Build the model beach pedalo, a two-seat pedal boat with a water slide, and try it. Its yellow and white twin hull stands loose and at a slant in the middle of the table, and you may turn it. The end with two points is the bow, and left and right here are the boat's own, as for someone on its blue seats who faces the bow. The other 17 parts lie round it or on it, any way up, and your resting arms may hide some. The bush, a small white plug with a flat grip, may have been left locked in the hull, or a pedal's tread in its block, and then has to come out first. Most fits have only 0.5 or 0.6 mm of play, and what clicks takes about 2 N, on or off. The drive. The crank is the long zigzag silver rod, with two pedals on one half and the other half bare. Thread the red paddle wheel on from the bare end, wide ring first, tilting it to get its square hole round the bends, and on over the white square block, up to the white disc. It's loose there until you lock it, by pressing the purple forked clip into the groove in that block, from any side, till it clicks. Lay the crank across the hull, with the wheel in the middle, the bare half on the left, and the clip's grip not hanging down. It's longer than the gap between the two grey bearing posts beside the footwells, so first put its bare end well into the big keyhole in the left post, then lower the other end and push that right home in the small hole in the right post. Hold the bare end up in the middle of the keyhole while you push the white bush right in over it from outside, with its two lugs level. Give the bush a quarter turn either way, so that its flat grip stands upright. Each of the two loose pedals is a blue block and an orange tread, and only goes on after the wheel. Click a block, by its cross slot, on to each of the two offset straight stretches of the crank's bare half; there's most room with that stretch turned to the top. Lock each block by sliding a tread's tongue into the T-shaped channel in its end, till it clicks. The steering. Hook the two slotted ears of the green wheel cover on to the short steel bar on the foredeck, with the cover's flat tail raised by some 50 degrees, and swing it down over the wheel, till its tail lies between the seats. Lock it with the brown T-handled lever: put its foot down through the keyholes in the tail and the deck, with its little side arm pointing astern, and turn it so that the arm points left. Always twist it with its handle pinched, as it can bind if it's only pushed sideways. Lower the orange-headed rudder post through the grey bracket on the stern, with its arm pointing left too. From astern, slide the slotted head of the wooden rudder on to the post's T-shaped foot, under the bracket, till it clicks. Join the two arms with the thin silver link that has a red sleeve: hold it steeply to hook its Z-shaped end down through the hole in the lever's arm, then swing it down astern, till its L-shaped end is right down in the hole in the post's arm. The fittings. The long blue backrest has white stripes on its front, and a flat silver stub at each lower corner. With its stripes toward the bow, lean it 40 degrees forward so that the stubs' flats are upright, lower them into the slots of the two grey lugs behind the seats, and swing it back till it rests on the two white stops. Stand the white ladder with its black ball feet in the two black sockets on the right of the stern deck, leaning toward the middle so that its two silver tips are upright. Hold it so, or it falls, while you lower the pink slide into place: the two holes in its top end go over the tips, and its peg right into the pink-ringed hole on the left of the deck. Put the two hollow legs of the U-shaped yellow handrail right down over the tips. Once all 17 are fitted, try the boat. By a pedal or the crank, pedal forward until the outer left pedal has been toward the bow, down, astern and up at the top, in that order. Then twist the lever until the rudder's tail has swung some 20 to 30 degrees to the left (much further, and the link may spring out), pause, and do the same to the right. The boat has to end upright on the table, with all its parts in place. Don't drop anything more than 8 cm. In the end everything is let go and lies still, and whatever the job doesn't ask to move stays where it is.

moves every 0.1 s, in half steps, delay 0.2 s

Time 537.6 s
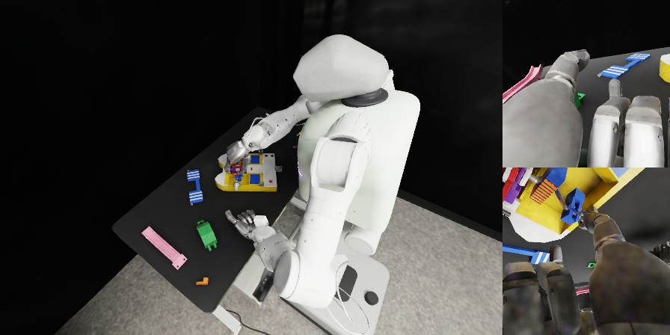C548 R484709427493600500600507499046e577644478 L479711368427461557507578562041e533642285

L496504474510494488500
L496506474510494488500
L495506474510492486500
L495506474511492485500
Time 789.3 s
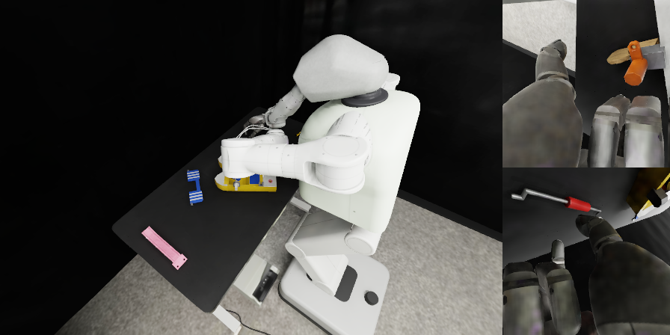C548 R499723512456585471555500416029e575621488 L547710440527593475479531593093e493623366

R500506494502498499500
R502506493
R502506493501496497500
R502506495
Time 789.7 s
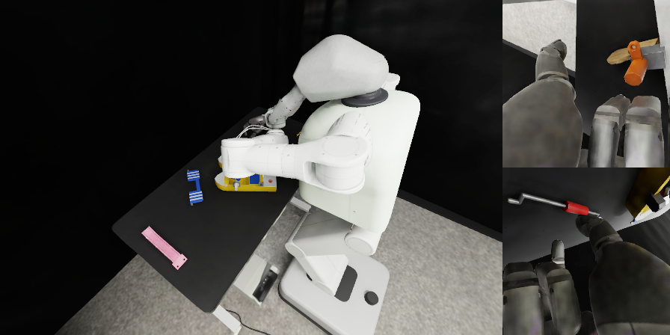C548 R498724511457585471556500417029e574621487 L547710440527593475479531593093e493623366

R500504494502496499500
R500504494
R500504494
R503504497
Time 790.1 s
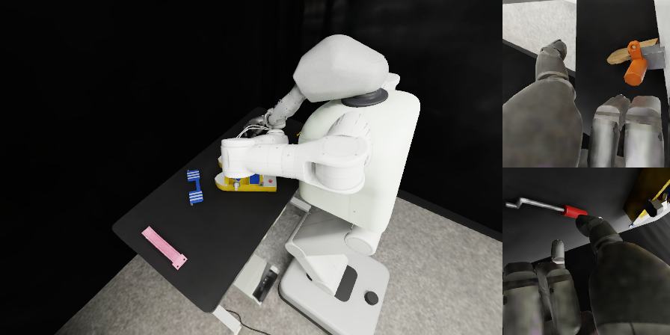C548 R498724510458586471558501418029e574622487 L547710440527593475479531593093e493623366

hold
hold
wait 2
R497508497499498496489
R493514494499498496489
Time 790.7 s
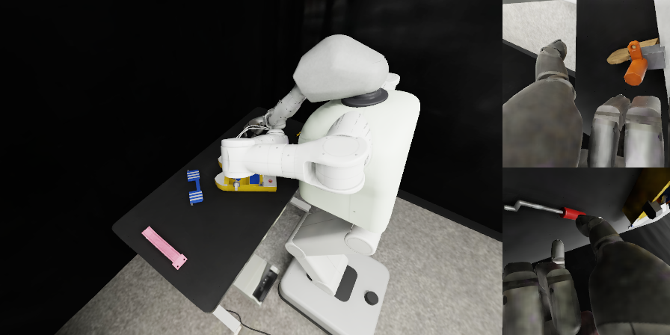C548 R499725509458586471558501418029e574622487 L547710440527593475479531593093e493623366

R493514492
R495514493499500496500
R496512495
R494510496
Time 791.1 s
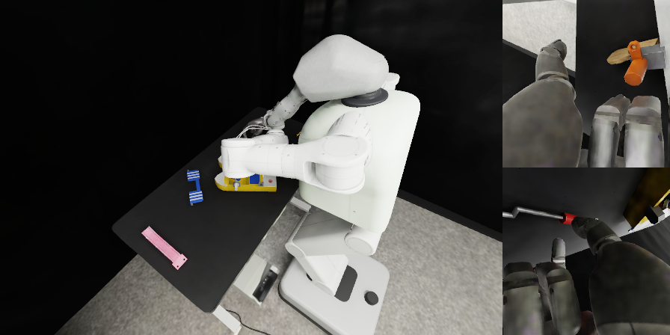C548 R497727508460587470559499419021e573624485 L547710440527593475479531593093e493623366

R494510496499500498500
R496510495
R497508497499500496500
R499506498
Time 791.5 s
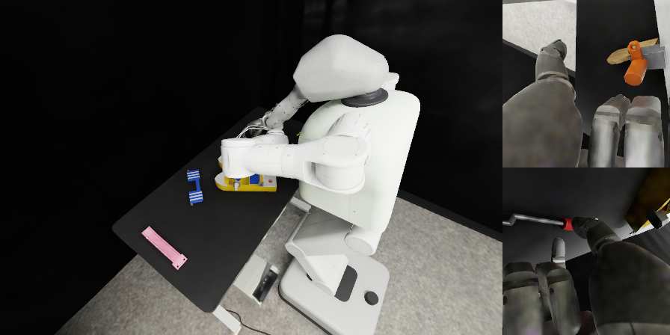C548 R496729508461587470559498419021e572626484 L547710440527593475479531593093e493623366

R497504499
R497506499
R497506497
R499506496
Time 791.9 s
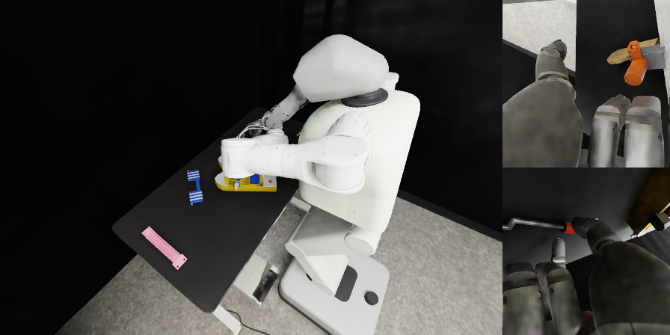C548 R496730507463588469559497419021e572628483 L547710440527593475479531593093e493623366

R497506497
R497508497
R497508497
R497506497
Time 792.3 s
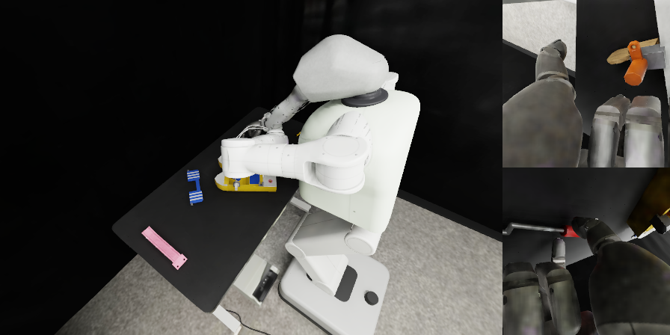C548 R495732507463588469559497419021e571629482 L547710440527593475479531593093e493623366

R497506497
R499504498
R500504500500500500493
R500506500500500500493
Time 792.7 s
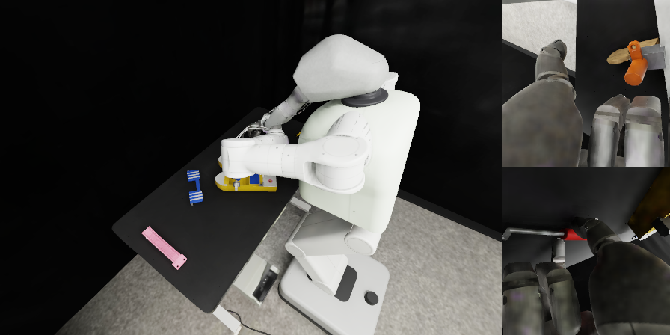C548 R495733506463587469559497419021e571631481 L547710440527593475479531593093e493623366

R502506499
R501500504e504508499
R503500497
R500500500500500500500
